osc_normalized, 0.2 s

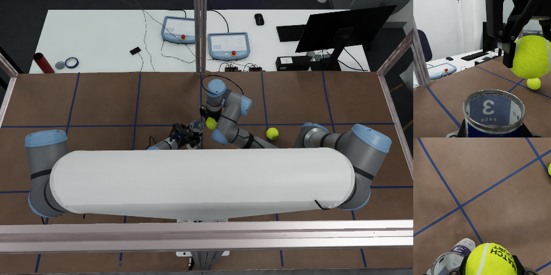R 472 -66 270, 1 0 -100, -52 -86 0, 68. L 472 20 192, 63 -66 -41, -73 -69 0, 73. Camera -243 4 1575, 44 -2 -90, -3 -100 1

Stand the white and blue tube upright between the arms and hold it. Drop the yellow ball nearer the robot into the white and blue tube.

[-0.008, 0.060, 0.003, 0.000, 0.000, 0.000, 0.36, -0.005, -0.048, -0.013, -0.066, -0.063, 0.011, 0.24]
